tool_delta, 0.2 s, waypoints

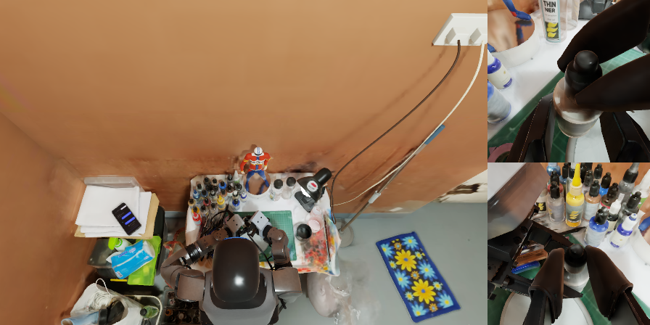R 24 1078 346, -72 42 55, 60 0 80, 19. L 27 1118 347, 72 42 55, 61 -1 -79, 34. Camera 1197, 1 87 49, 100 -1 0

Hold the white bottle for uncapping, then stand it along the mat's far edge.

R500501499511500495481 L502499500492500505466
